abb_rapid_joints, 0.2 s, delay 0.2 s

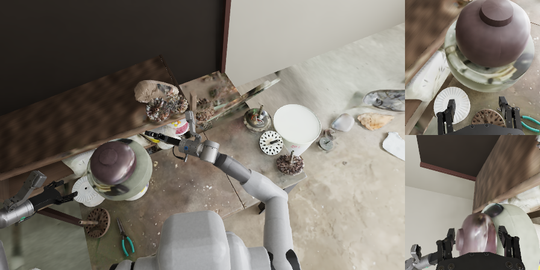R joints 53 17 -48 -97 131 17 -33, 498 170 381, 44 89 -14, 24 -27 -93, 72. L joints -70 119 64 -94 -61 26 -72, 312 497 342, 59 -45 -67, -61 -79 0, 72. Camera 16 -21 1210, 49 -2 -87, -7 -100 -2
T_ROB_R: MoveAbsJ [52.9,17.4,-48.4,-97.1,130.6,17.1,-32.7], vmax, fine, tool0;
T_ROB_R: g_MoveTo 72.4;
T_ROB_L: MoveAbsJ [-69.8,119.1,63.9,-94.5,-61.1,25.6,-71.9], vmax, fine, tool0;
T_ROB_L: g_MoveTo 72.4;

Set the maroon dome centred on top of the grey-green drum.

Stop;
